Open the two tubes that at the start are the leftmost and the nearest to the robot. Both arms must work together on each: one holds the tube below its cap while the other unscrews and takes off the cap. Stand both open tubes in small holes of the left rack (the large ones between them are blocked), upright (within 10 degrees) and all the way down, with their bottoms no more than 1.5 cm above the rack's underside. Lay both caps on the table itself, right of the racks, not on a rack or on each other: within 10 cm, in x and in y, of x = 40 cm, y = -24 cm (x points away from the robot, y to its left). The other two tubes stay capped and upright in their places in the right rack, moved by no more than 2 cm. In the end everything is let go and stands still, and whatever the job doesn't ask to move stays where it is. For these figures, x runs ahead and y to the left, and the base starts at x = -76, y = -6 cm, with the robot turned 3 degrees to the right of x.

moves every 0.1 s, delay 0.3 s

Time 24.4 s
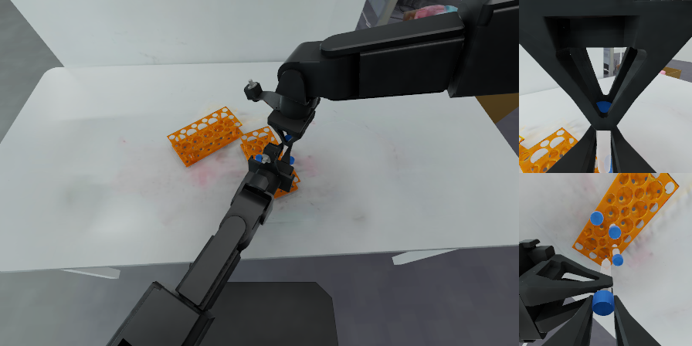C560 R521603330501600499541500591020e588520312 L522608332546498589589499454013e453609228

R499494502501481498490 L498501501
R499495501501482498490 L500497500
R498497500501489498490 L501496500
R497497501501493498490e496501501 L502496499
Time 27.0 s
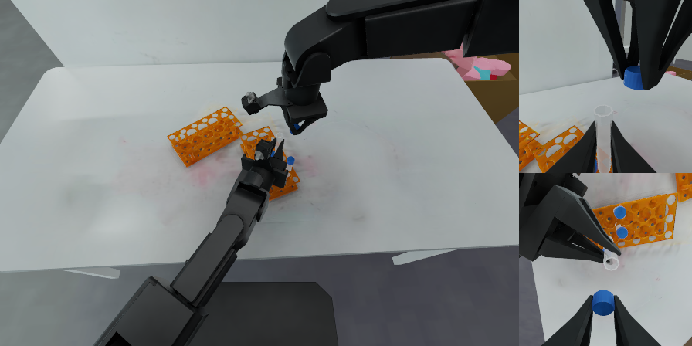C560 R525596333504600502479498598020e586510312 L514608335538499593593500462013e450608230

R534518506498515500490 L459506505498488501490
R536523506498516499490 L460507504498489501490
R534525507498517499490 L459507504498488501490
R533526505497515499490 L460507504498488502490
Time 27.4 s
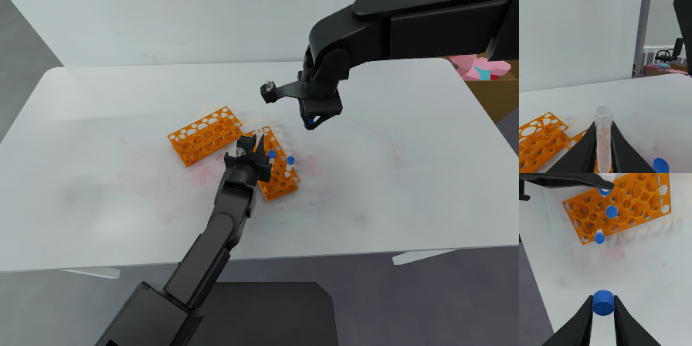C560 R533598337503600503494497600020e593511310 L503608338525499597597499475013e449609228

R534529504497516499490e518521492 L461506504498488501490
R534530505498517499490e517522492 L460506504499488501490
R531529504498516500490 L462506504499489501490
R530525507499516500490 L463507504498489501490
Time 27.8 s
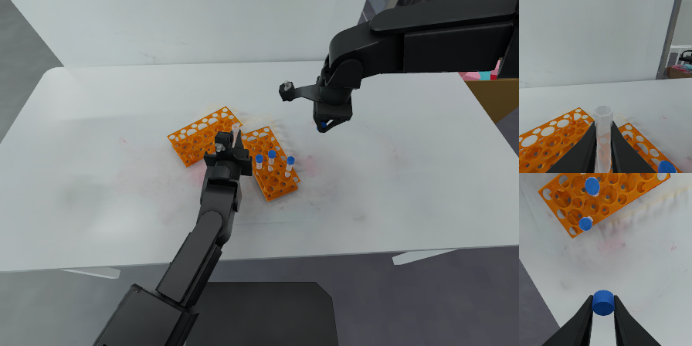C560 R543605341503600503515497599020e599516308 L487608341508501600600499492013e448609226

R530525508499516500490 L461507505498488501490
R530526505498516500490 L462506506498488501490
R530529503498517500490 L463507508498488501490
R529529504499517500490 L462506509498488501490
